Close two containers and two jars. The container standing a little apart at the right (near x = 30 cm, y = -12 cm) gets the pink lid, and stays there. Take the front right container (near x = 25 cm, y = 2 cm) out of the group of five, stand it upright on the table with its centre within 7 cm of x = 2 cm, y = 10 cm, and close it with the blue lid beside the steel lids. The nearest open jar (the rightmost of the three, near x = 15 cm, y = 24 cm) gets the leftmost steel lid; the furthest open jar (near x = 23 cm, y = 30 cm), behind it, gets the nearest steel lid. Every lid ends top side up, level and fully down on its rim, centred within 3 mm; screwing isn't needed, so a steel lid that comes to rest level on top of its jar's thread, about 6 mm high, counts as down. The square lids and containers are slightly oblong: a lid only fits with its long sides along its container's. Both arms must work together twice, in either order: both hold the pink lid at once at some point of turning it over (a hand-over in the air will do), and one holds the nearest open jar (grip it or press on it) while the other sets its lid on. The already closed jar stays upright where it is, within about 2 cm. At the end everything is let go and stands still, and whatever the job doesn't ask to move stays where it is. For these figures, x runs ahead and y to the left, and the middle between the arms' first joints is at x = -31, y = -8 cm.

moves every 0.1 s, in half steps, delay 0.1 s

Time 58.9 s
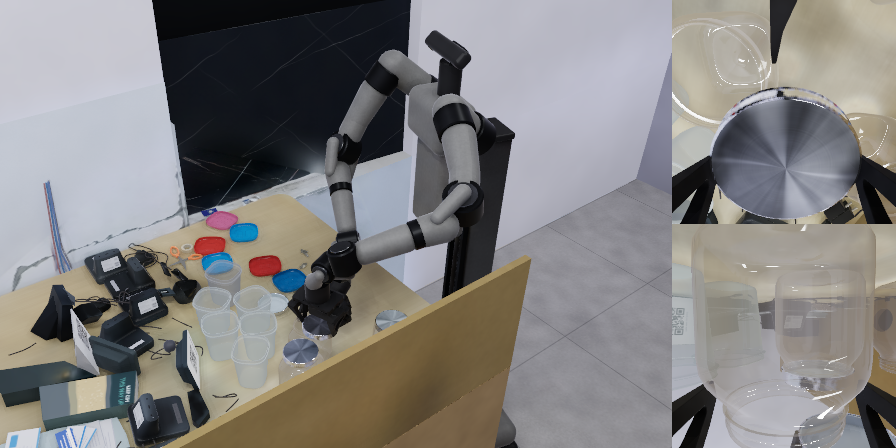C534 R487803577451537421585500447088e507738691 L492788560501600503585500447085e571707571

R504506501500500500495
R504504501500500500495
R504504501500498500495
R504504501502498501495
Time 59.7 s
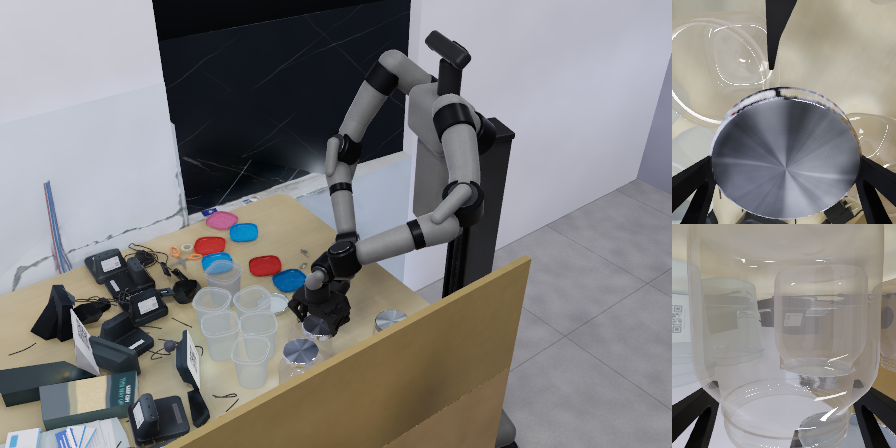C534 R487803577451537421585500447083e507738691 L492788560501600503585500447085e570707571

R501504503
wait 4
L493502514
L487508529
L480514548
L479516556503502499490
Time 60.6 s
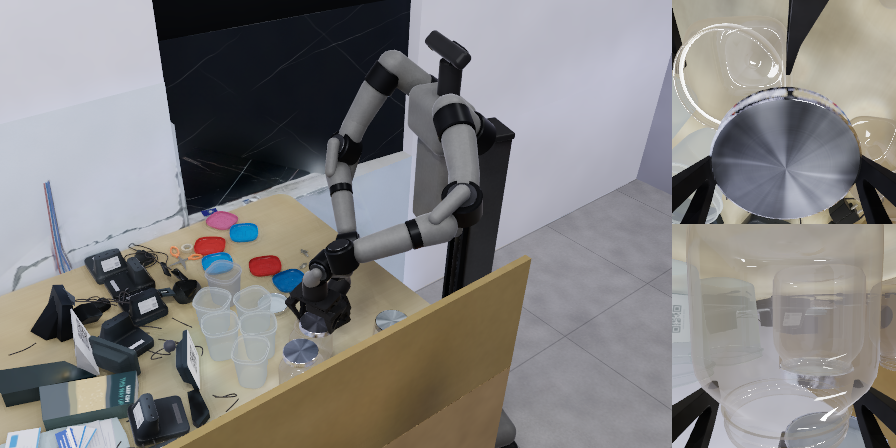C534 R487803577451537421585500447083e507738691 L488790566500600504585502448085e569709572

L480520554
L483522547
L491524529
L499522515501500496490
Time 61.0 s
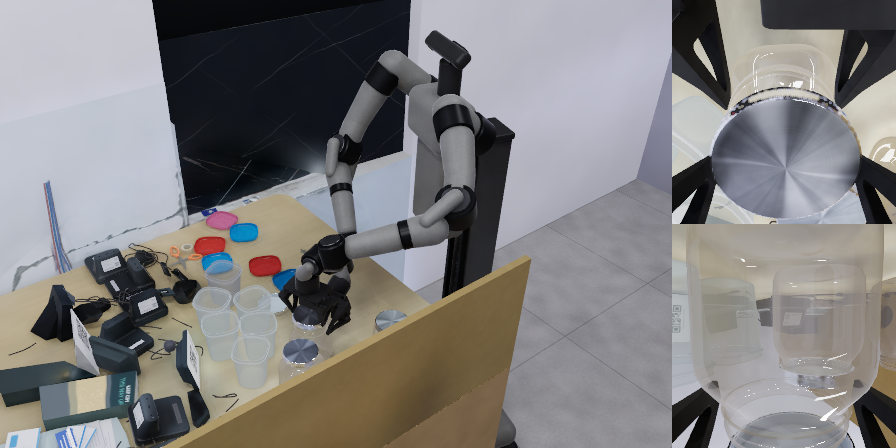C534 R487803577451537421585500447083e507738691 L484793574500600505585502447085e567711573

L504518501
L504516500
L507516494
L504514495
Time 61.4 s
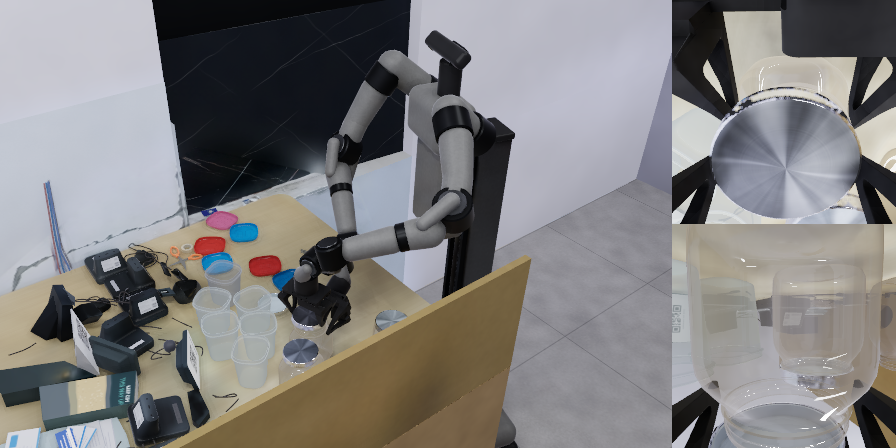C534 R487803577451537421585500447083e507738691 L485796575502600505585501447085e566713573

L503510497
L503508499
L502510501
L502510501
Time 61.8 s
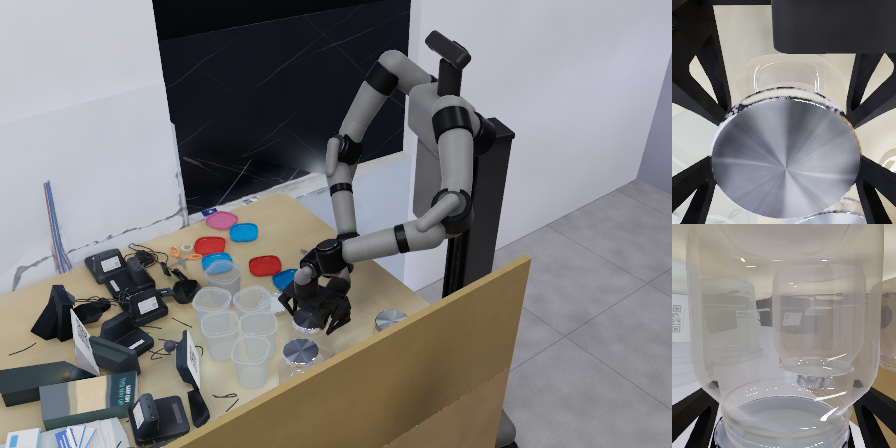C534 R487803577451537421585500447083e507738691 L485797575502600504585501447085e566714574

L504510501
L506512500
L508512501
L508512501
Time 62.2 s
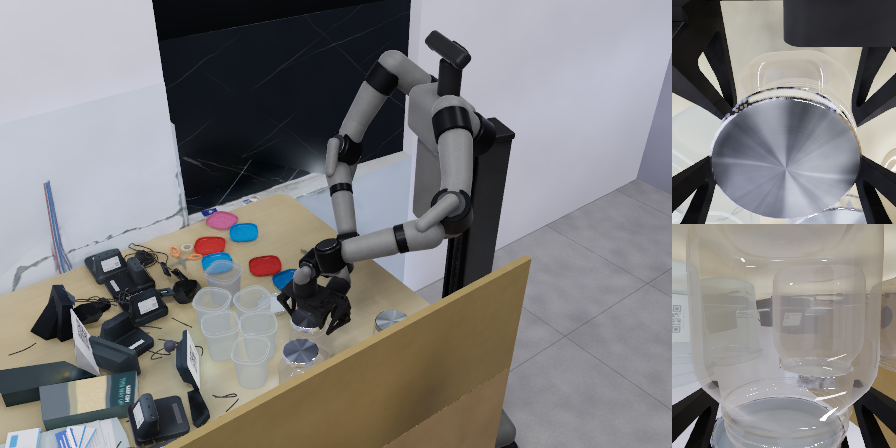C534 R487803577451537421585500447083e507738691 L484796575501600505585502447085e566714574

L508512501
L506512500
L508512501
L508512501
L509512499
L509512499
L509512499
L508512501
L510512502
L508504501
L510496502
L513492500
L515492495496500499490
L506490496
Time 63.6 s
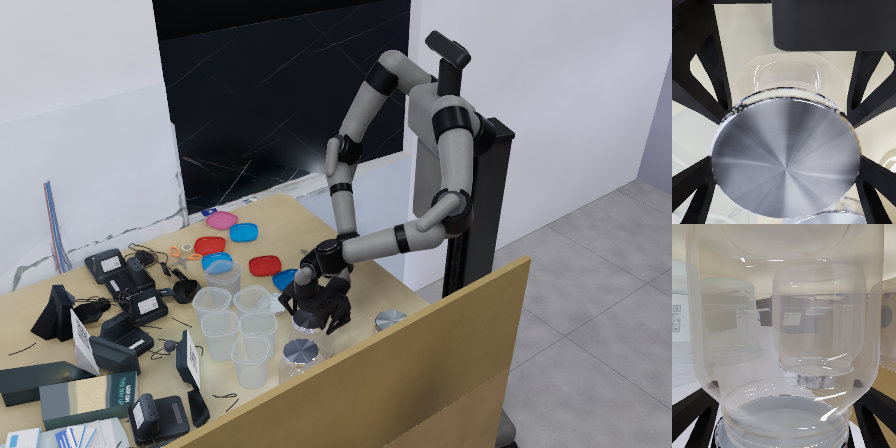C534 R487803577451537421585500447083e507738691 L485796575502600504585501447085e566713573

L504496495
L502498494
L502496494
L502496494
L502498494
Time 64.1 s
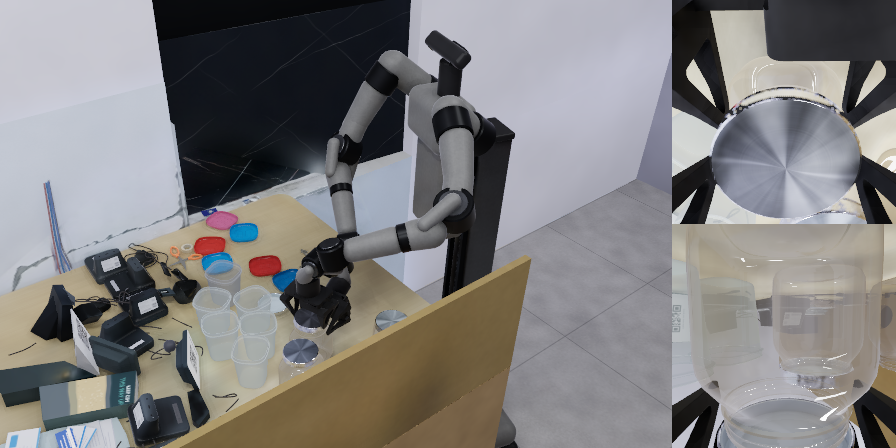C534 R487803577451537421585500447083e507738691 L486796575502600503585500447085e567713573

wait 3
L497500501
L496500500502500501490
L495502502
L497504503
L497504503
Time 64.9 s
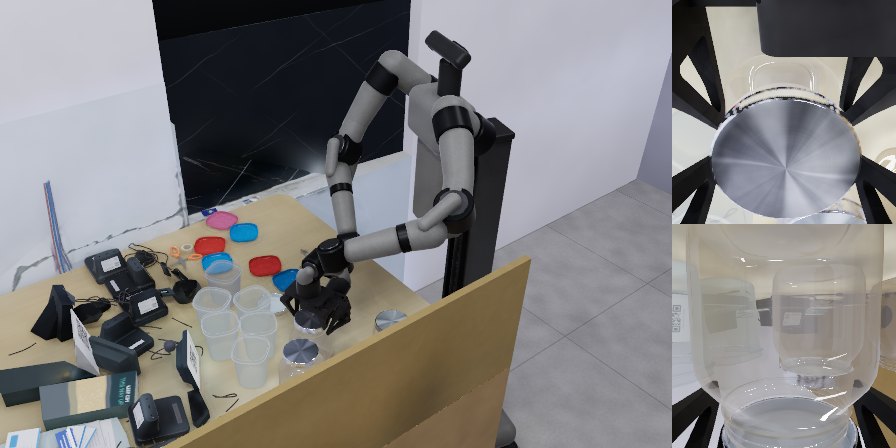C534 R487803577451537421585500447083e507738691 L486797575502600504585500447085e567713573

L495504502
L494504504
L495504502
L495504502
